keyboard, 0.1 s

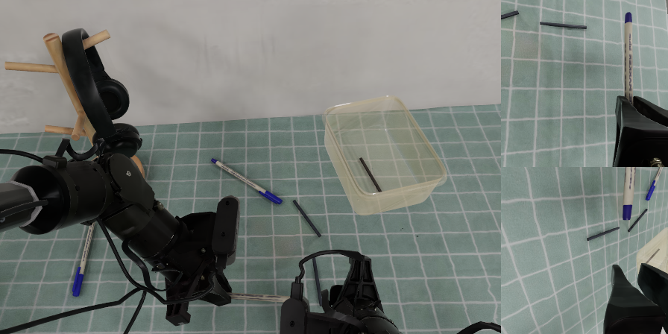R 96 530 176, -3 82 58, 8 -57 82, 20. L -58 537 193, 48 86 -20, -6 -20 -98, 8. Camera 641, -3 80 60, 100 4 0

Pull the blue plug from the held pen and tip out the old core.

R> a4 f1 x1 L> x8
